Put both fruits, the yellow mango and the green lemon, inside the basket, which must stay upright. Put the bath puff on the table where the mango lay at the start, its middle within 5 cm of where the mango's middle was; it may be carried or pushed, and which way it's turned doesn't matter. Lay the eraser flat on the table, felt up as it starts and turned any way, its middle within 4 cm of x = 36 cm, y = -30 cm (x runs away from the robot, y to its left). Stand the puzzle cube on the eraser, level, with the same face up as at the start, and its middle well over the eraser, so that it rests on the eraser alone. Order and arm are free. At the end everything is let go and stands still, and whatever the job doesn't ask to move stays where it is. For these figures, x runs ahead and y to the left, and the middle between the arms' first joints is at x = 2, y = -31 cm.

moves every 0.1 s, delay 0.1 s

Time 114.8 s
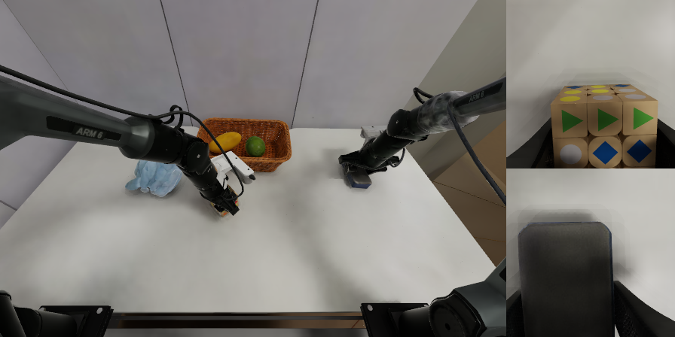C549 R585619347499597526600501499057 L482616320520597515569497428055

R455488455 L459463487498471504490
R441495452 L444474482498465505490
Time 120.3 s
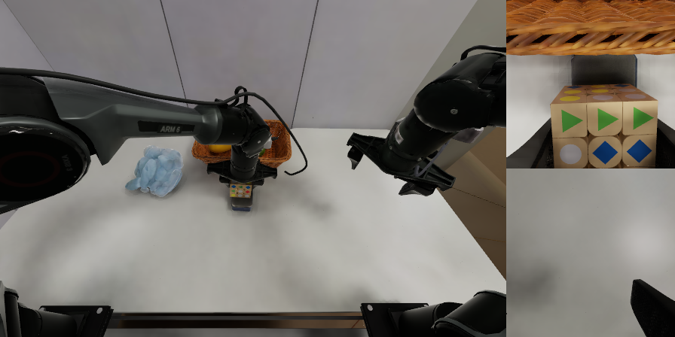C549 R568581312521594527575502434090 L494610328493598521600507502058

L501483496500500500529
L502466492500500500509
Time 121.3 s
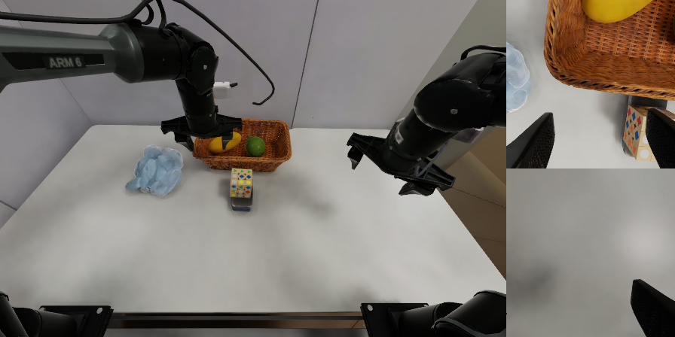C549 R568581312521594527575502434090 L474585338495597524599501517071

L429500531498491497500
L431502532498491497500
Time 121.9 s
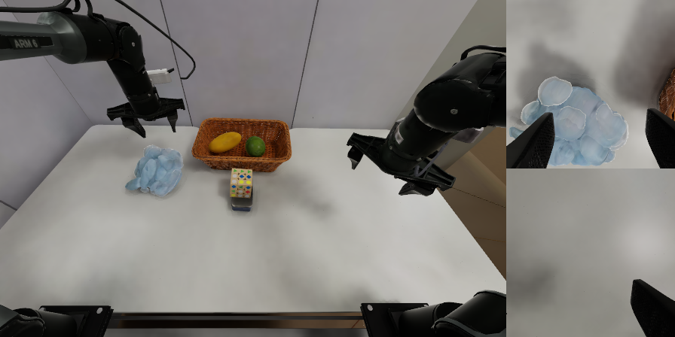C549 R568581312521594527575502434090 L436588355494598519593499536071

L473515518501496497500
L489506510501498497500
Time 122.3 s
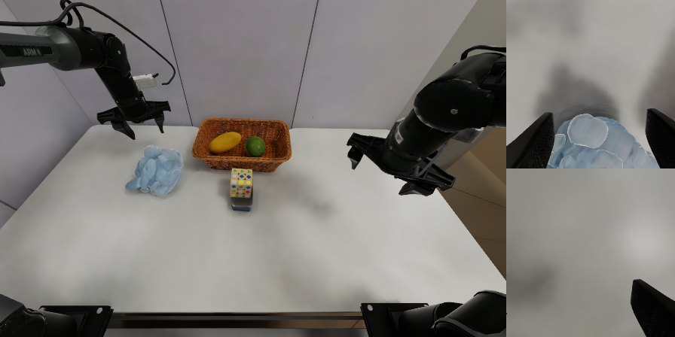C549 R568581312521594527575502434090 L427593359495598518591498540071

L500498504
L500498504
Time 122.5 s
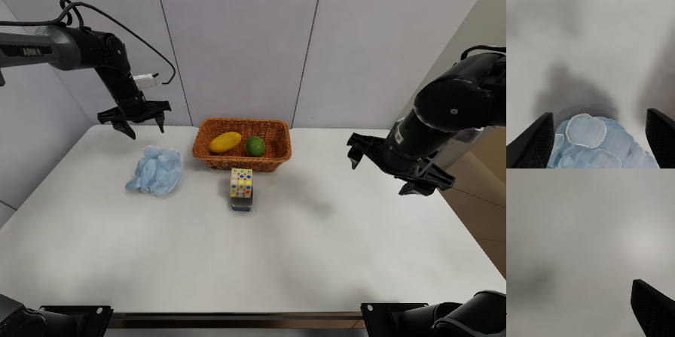C549 R568581312521594527575502434090 L427593360495598519591497540071

L500498503
hold
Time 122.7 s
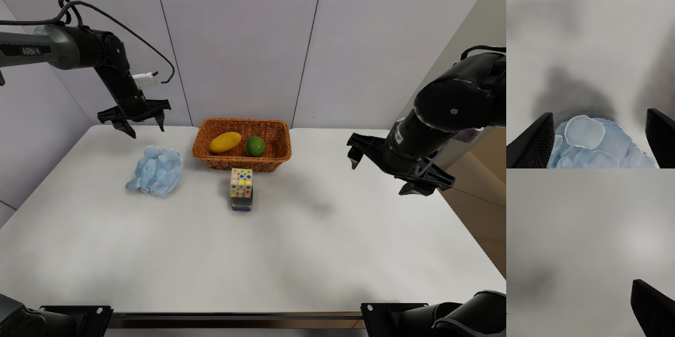C549 R568581312521594527575502434090 L427593360496598519591496540071

hold
hold
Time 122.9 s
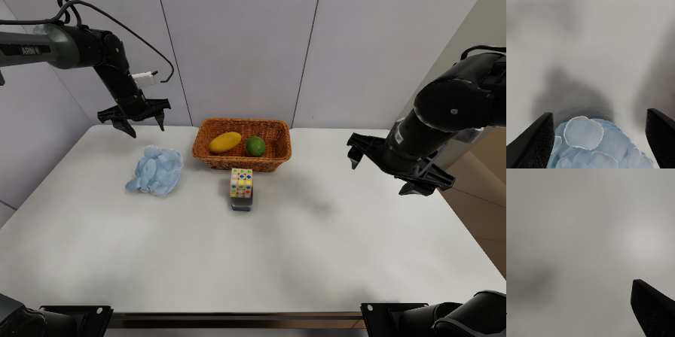C549 R568581312521594527575502434090 L427593361496598520591495540071

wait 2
L500516500498500500500
L500532500497500501500
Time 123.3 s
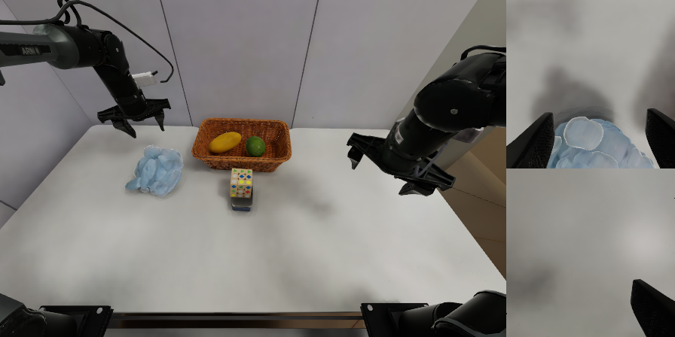C549 R568581312521594527575502434090 L427593361496598519591495540071

L501544495495500501500
L503551489494499501500
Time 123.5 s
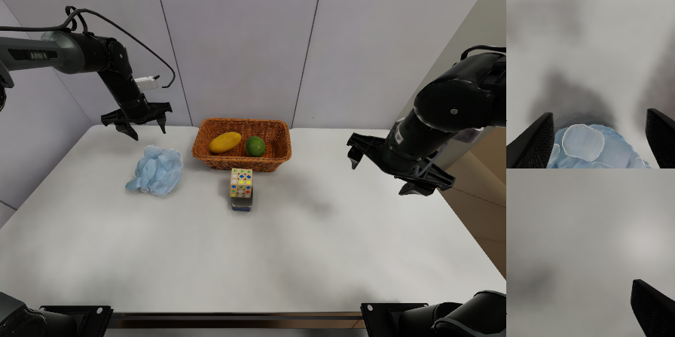C549 R568581312521594527575502434090 L427598361496598518591496540071

L508537479495500500500
L512523472
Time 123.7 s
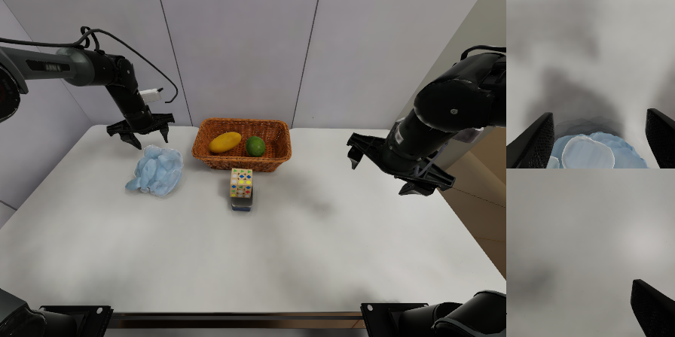C549 R568581312521594527575502434090 L427605359496599515591497541071

L518509461
L522500455
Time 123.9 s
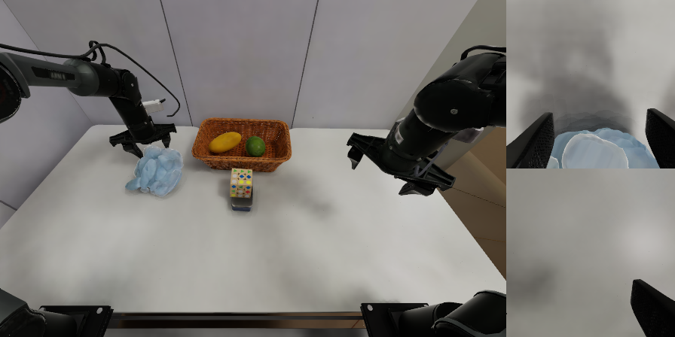C549 R568581312521594527575502434090 L428610354496599513591498541071

L524497450
L524497447
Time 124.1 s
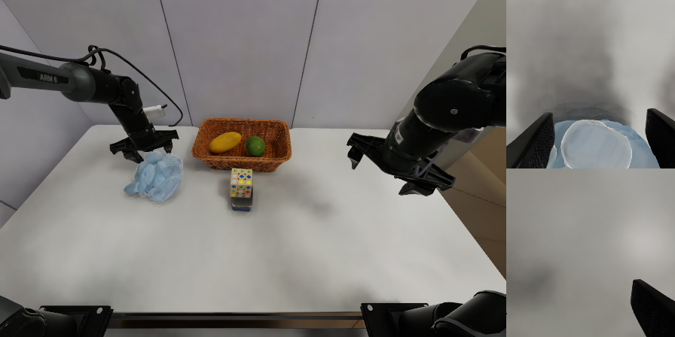C549 R568581312521594527575502434090 L432610347497599513591497541071

L522498449
L520498452
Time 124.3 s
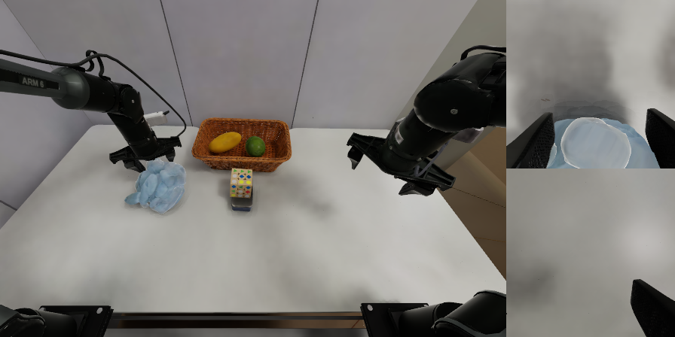C549 R568581312521594527575502434090 L436609339497599513591497541071

L512499469
L506499484
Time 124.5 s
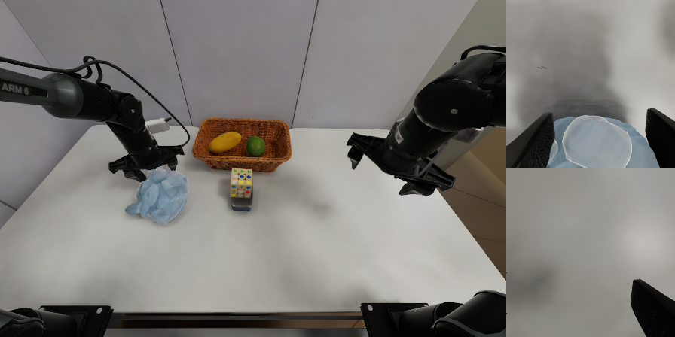C549 R568581312521594527575502434090 L439609331497599513591497541071

L501499494
L500499496
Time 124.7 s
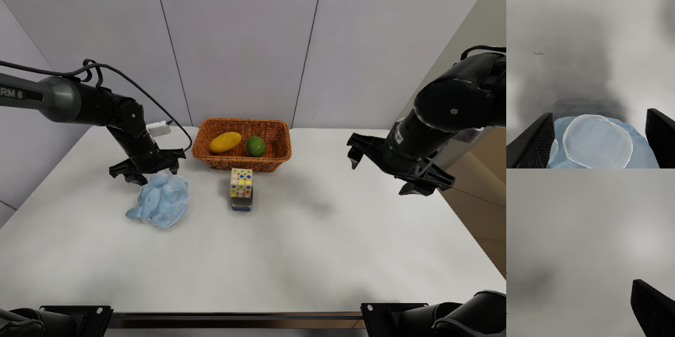C549 R568581312521594527575502434090 L440609330497599513591497542071

L499499496
L499499496
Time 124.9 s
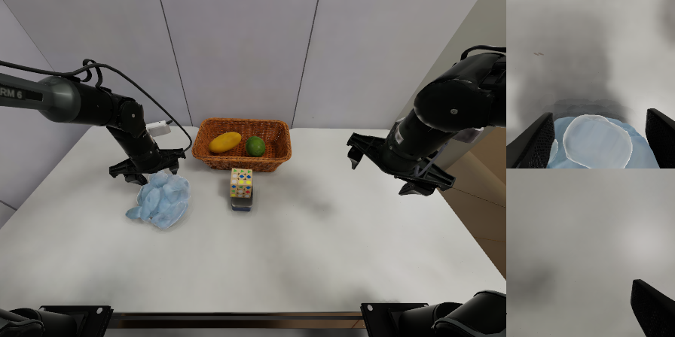C549 R568581312521594527575502434090 L440609330497599514591497542071

L499500497
L500500498
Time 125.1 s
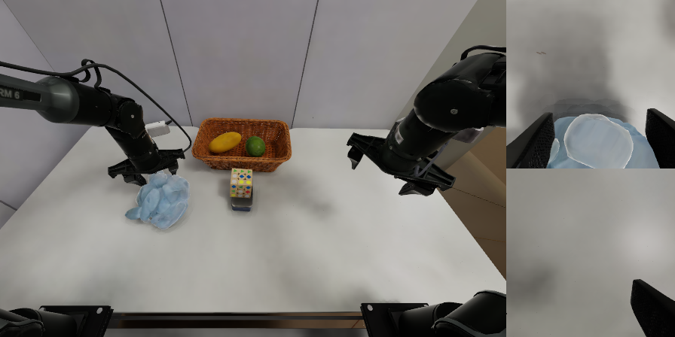C549 R568581312521594527575502434090 L439609329497599514591497542071

hold
hold
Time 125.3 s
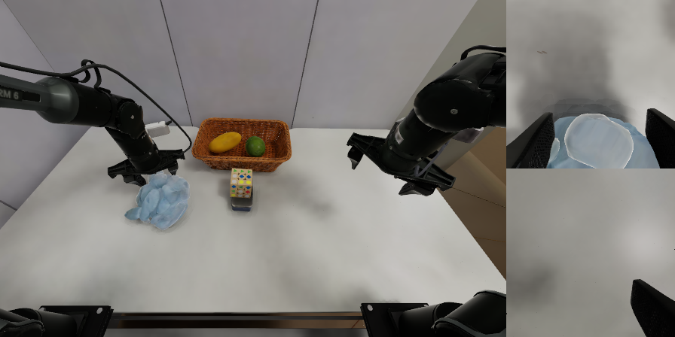C549 R568581312521594527575502434090 L439609329496599514591498541071

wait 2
L495491512
L490482524
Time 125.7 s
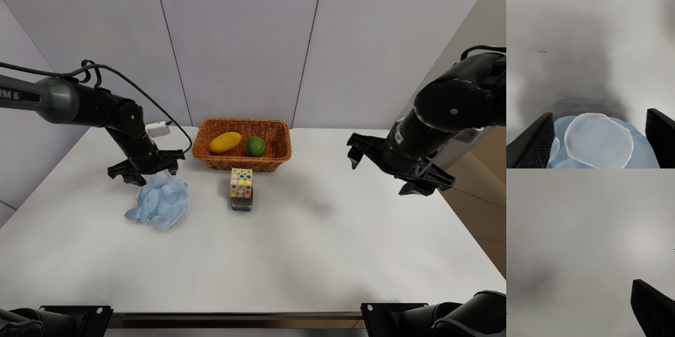C549 R568581312521594527575502434090 L439609329496599514591498541071

L489459519
L488444506
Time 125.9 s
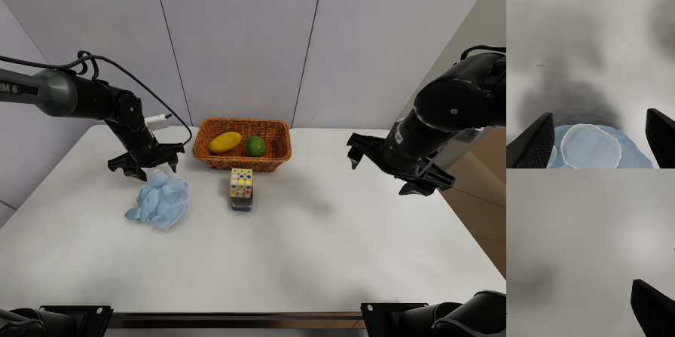C549 R568581312521594527575502434090 L439604334496599517591497540071

L489443476499499500500
L489448456502499499500
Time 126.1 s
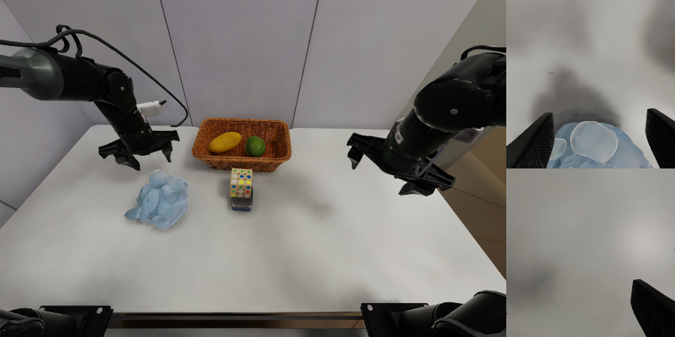C549 R568581312521594527575502434090 L437596334495599517592498540071

L489459439504499498500
L488469432504500498500
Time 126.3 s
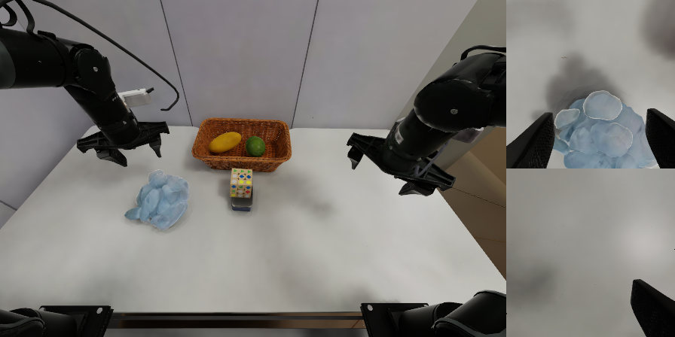C549 R568581312521594527575502434090 L435586327496598519591496540071

L489476438504500498500
L491480446503500498500
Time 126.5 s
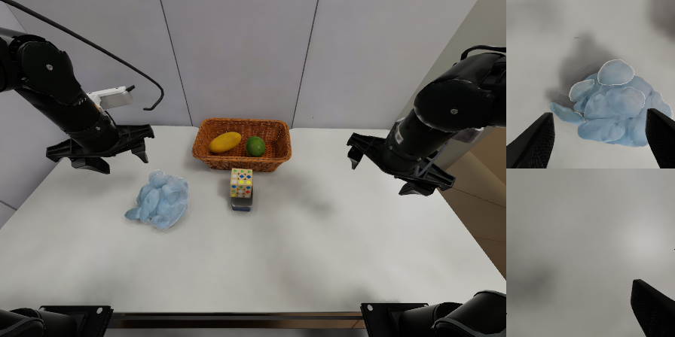C549 R568581312521594527575502434090 L433581316496597523591494540071

L495489466
L498496483
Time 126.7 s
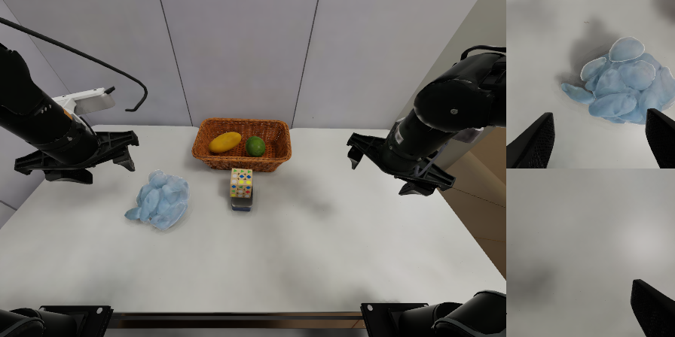C549 R568581312521594527575502434090 L432578308497596526591492540071

L500500493
L501501496
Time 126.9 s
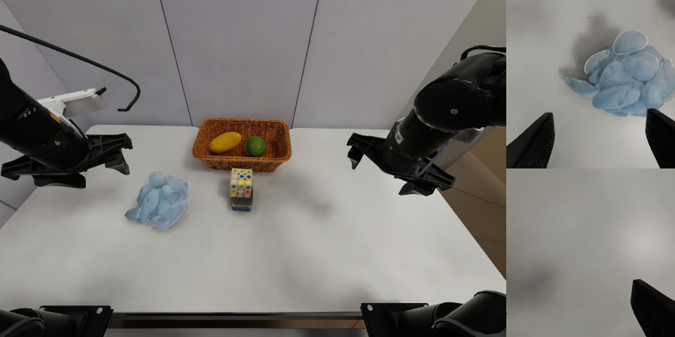C549 R568581312521594527575502434090 L431577306497596527591492540071

L501501497
L501501497
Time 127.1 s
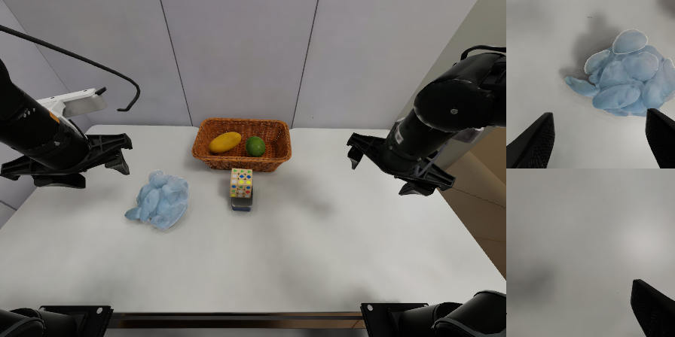C549 R568581312521594527575502434090 L431577306497596527591492540071

L500501497
hold
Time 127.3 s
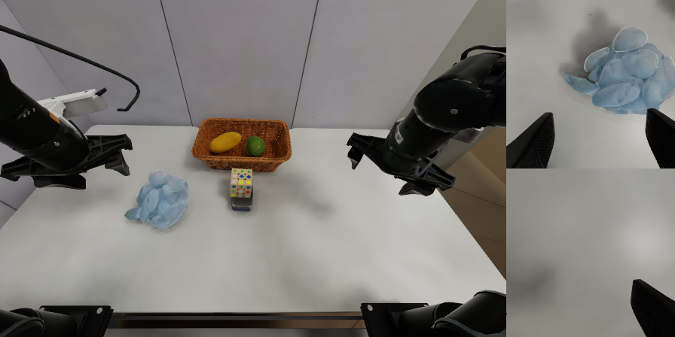C549 R568581312521594527575502434090 L431577306498597526591492540071

hold
hold
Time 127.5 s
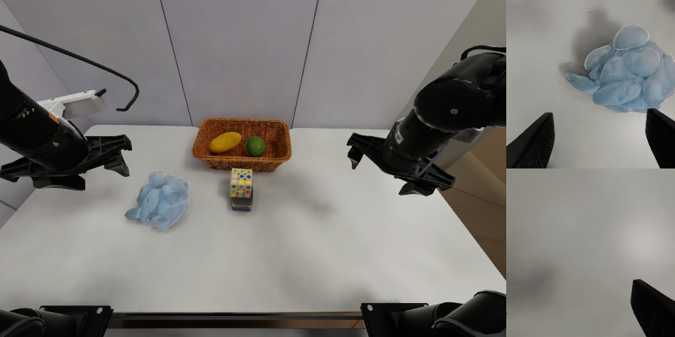C549 R568581312521594527575502434090 L431577305498597525591492540071

hold
hold
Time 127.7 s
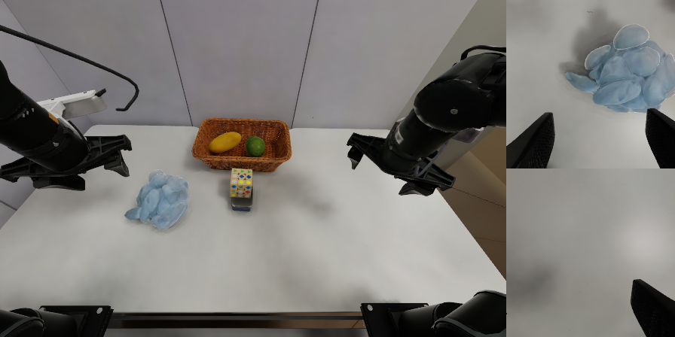C549 R568581312521594527575502434090 L431577305498597525591492540071

hold
hold
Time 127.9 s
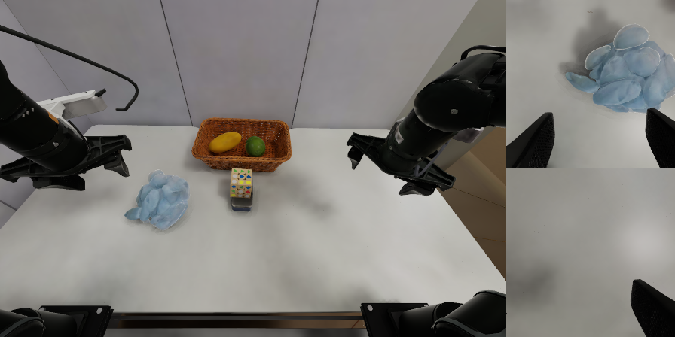C549 R568581312521594527575502434090 L431577305498597525591492540071

hold
hold
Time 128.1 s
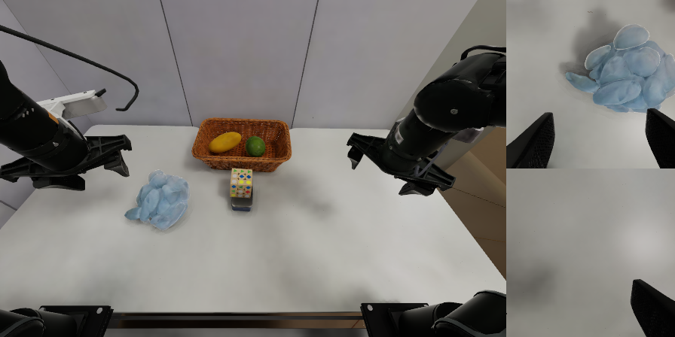C549 R568581312521594527575502434090 L431577305498597525591492540071

hold
hold
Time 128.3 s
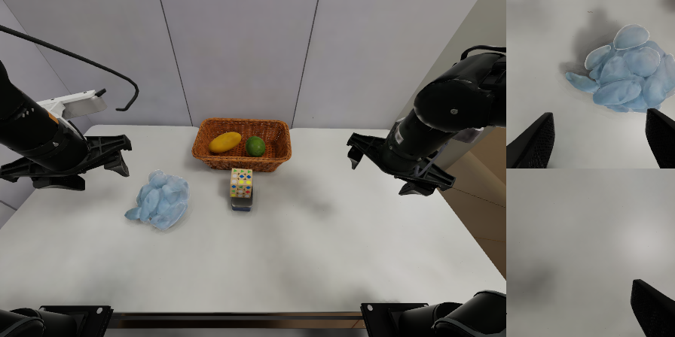C549 R568581312521594527575502434090 L431577305498597525591492540071

hold
hold
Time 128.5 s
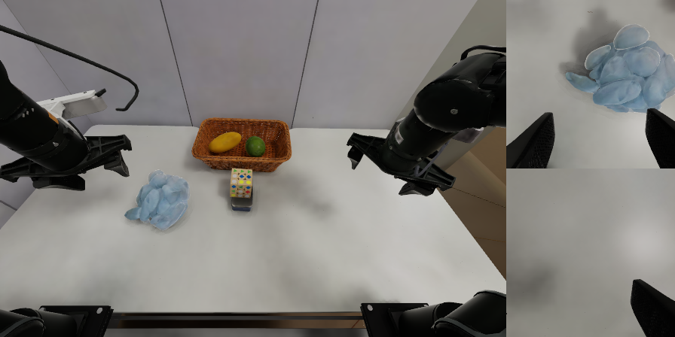C549 R568581312521594527575502434090 L431577305498597525591492540071

hold
hold
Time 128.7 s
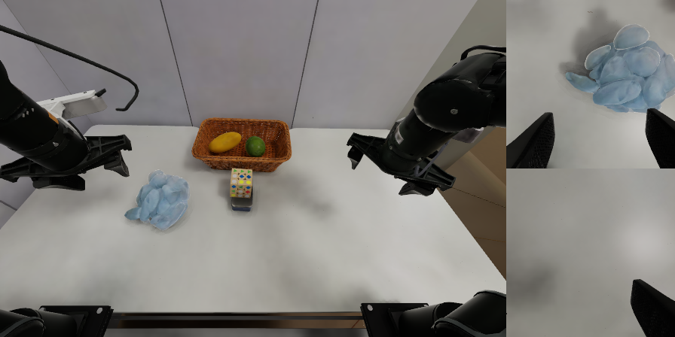C549 R568581312521594527575502434090 L431577305498597525591492540071

done
